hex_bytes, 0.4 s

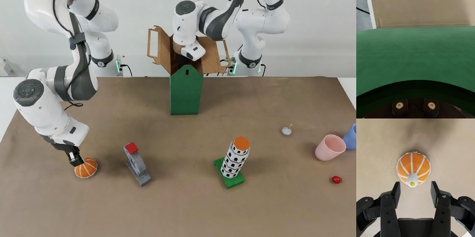R -334 762 376, 1 100 1, 48 1 -88, 51. L 38 782 787, 1 100 2, 1 2 -100, 28. Camera 878, 2 81 58, 100 -2 0

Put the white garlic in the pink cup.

8008008008008008006E87FB7FF76C800800800ACF
